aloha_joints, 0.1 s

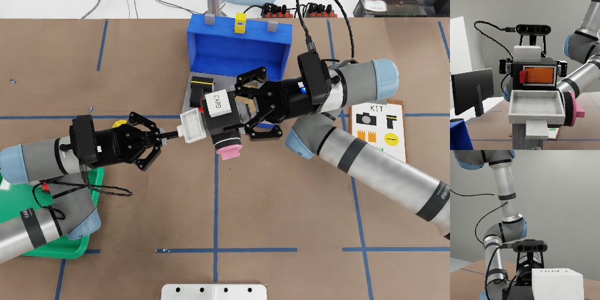R joints 44 -45 64 38 130 25, 443 -22 329, -20 98 -7, 96 21 17, 61. L joints -31 -116 -79 -205 -99 -12, 431 86 253, 24 -97 -8, -96 -22 -16, 0. Camera 186 -24 821, 35 0 -94, 0 -100 0
[-0.543, -2.020, -1.385, -3.577, -1.734, -0.218, 0.00, 0.766, -0.793, 1.115, 0.670, 2.271, 0.438, 0.70]

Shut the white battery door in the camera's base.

[-0.543, -2.020, -1.450, -3.475, -1.736, -0.220, 0.00, 0.766, -0.793, 1.115, 0.670, 2.271, 0.438, 0.24]
